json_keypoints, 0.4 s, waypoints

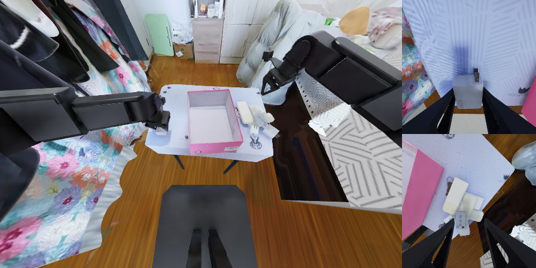R 610 -259 154, 16 10 -98, 54 -84 0, 56. L 503 206 25, -2 1 -100, -11 -99 -1, 46. Base. Camera 220 24 472, 49 0 -87, 0 -100 0
{"right": {"points": [591.5, -271.1, 271.7, 589.7, -226.9, 153.9, 630.5, -290.9, 153.7]}, "left": {"points": [505.5, 205.2, 144.6, 499.5, 173.8, 24.4, 506.4, 239.0, 24.9]}, "base": [0.0, 0.0, 0.000]}

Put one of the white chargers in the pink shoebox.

{"right": {"points": [591.4, -271.2, 271.8, 589.8, -226.8, 154.0, 630.7, -291.1, 153.9]}, "left": {"points": [501.3, 165.8, 222.8, 497.9, 156.6, 102.8, 501.5, 176.8, 102.9]}, "base": [-0.2, 0.0, 0.000]}
